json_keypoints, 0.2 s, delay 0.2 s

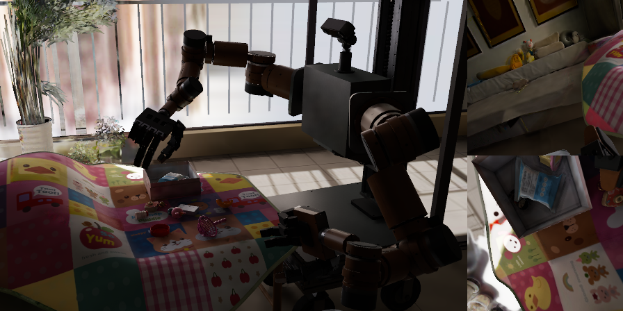R 610 -173 168, 16 -9 -98, -92 -38 -11, 76, tips -94 -67 154, -121 -146 153, -97 -166 152, -37 -90 43, -19 -109 34. L 429 512 100, 91 2 -40, 16 -94 31, 151, tips -95 46 167, -184 208 114, -159 232 111, -37 91 42, -19 109 34. Camera 942 1615 843, -32 -88 -34, -94 34 0
{"right": {"points": [591.2, -162.2, 286.0, 654.0, -155.0, 173.2, 565.9, -191.9, 162.7], "thumb": [-93.7, -67.5, 154.2], "index": [-121.3, -146.4, 153.4], "middle": [-96.7, -165.5, 151.8], "ring": [-37.1, -90.1, 42.6], "little": [-19.0, -108.9, 34.5]}, "left": {"points": [319.4, 510.3, 148.9, 442.5, 432.3, 127.1, 415.9, 592.5, 73.8], "thumb": [-94.7, 46.3, 166.9], "index": [-183.7, 208.1, 114.4], "middle": [-159.4, 231.5, 111.0], "ring": [-37.1, 90.6, 42.4], "little": [-18.9, 109.4, 34.0]}}

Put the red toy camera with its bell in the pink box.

{"right": {"points": [621.3, -73.8, 316.8, 708.6, -60.7, 222.7, 621.4, -72.3, 187.9], "thumb": [-93.5, -67.1, 154.6], "ring": [-37.1, -90.3, 43.0], "little": [-19.1, -109.1, 34.6]}, "left": {"thumb": [-94.3, 46.1, 167.0], "index": [-183.7, 208.0, 114.5], "middle": [-159.2, 231.3, 111.3], "ring": [-37.4, 90.8, 41.8], "little": [-19.0, 109.5, 33.8]}}
